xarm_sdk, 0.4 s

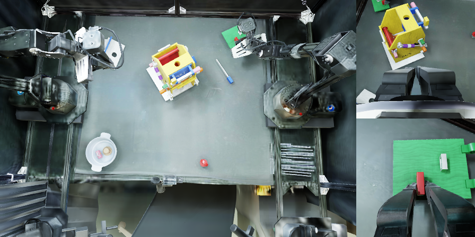R 279 -267 39, 62 29 -73, 45 -89 3, 9. L 40 197 326, 8 -65 -76, -99 -13 1, 0. Camera -267 -11 1064, 19 0 -98, 2 -100 1
right.set_servo_cartesian([278.7, -267.0, 39.0, 177.3, -43.0, 28.8])
right.set_gripper_position(116)
left.set_servo_cartesian([39.7, 197.2, 326.3, 179.3, -40.9, -82.1])
left.set_gripper_position(0)

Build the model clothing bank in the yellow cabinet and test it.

right.set_servo_cartesian([296.4, -208.7, 105.0, 182.0, -49.6, 31.0])
right.set_gripper_position(0)
